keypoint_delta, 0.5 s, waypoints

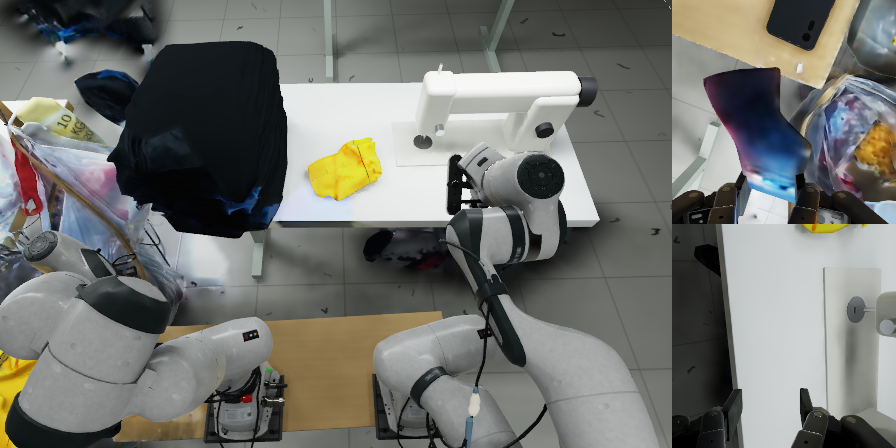R 312 780 513, 3 87 50, 5 -50 87, 53. L -608 1027 364, -4 99 10, -92 0 -40, 40. Camera 1696, -1 88 48, 100 2 0

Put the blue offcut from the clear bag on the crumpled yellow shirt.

R500500500500502496500498504 L657442505577501517508496470
